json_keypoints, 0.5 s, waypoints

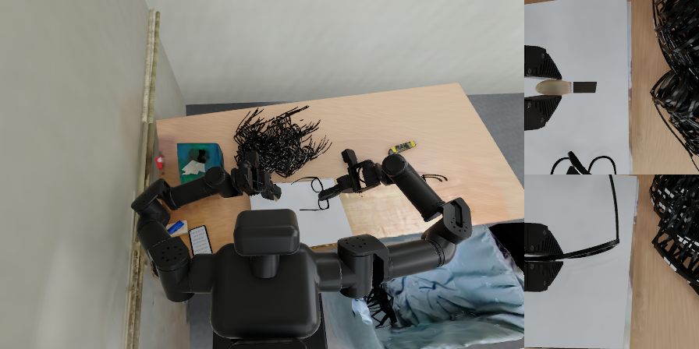R 345 -249 104, -1 57 -82, 16 -81 -56, 7. L 340 -46 147, -1 -39 -92, 2 -92 39, 20. Camera -107 -7 1219, 45 1 -89, -3 -100 -2
{"right": {"points": [346.2, -316.8, 203.0, 342.9, -237.8, 111.7, 347.2, -259.4, 96.8]}, "left": {"points": [341.6, 0.3, 257.8, 340.7, -64.7, 155.0, 339.8, -28.0, 139.5]}}

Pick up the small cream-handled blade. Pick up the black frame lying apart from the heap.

{"right": {"points": [342.9, -283.0, 218.5, 341.8, -242.3, 105.1, 348.0, -260.7, 100.3]}, "left": {"points": [331.6, -4.1, 223.8, 331.0, -31.6, 106.5, 330.9, -11.8, 103.6]}}
